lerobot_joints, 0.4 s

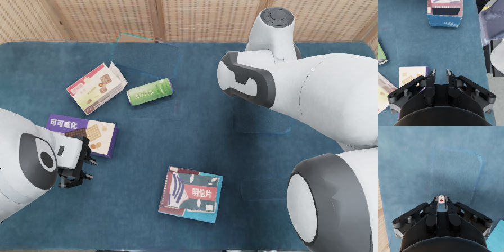R joints 10 31 0 -110 -1 141 43, 616 -141 64, 0 -1 -100, -98 -22 0, 16. L joints 17 -17 -3 -168 -26 144 84, 303 293 105, -1 -26 -97, -100 5 0, 30. Camera 177 0 861, 35 4 -94, 11 -99 0
{"right_j1.pos": 9.9, "right_j2.pos": 30.8, "right_j3.pos": 0.4, "right_j4.pos": -110.5, "right_j5.pos": -0.8, "right_j6.pos": 141.1, "right_j7.pos": 43.4, "right_grip.pos": 19, "left_j1.pos": 16.9, "left_j2.pos": -17.1, "left_j3.pos": -3.4, "left_j4.pos": -168.4, "left_j5.pos": -26.3, "left_j6.pos": 144.1, "left_j7.pos": 84.2, "left_grip.pos": 35}

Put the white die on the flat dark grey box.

{"right_j1.pos": 9.8, "right_j2.pos": 29.9, "right_j3.pos": 0.7, "right_j4.pos": -111.6, "right_j5.pos": -0.5, "right_j6.pos": 141.5, "right_j7.pos": 43.5, "right_grip.pos": 1, "left_j1.pos": 16.9, "left_j2.pos": -17.1, "left_j3.pos": -3.4, "left_j4.pos": -168.4, "left_j5.pos": -26.3, "left_j6.pos": 144.1, "left_j7.pos": 84.2, "left_grip.pos": 35}
